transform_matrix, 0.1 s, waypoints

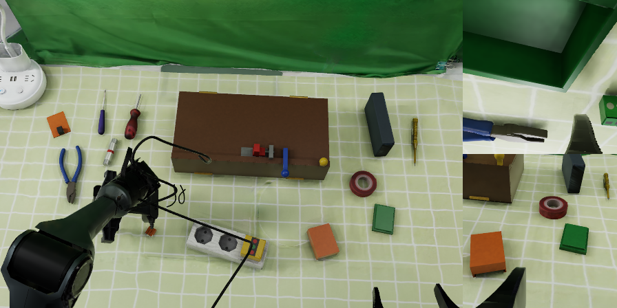R 176 -286 136, 92 8 -38, 11 -99 5, 100. L 308 310 30, -7 54 -84, -99 -13 0, 40. Camera 11 9 1027, 42 3 -91, 7 -100 0
right matrix: 0.374 0.110 0.921 0.176 0.092 -0.992 0.081 -0.286 0.923 0.054 -0.381 0.136; gripper: 0.100
left matrix: 0.112 -0.991 -0.075 0.308 -0.830 -0.135 0.542 0.310 -0.547 0.001 -0.837 0.030; gripper: 0.040

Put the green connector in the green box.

left matrix: 0.122 -0.989 -0.083 0.304 -0.835 -0.148 0.530 0.315 -0.536 0.005 -0.844 0.015; gripper: 0.039
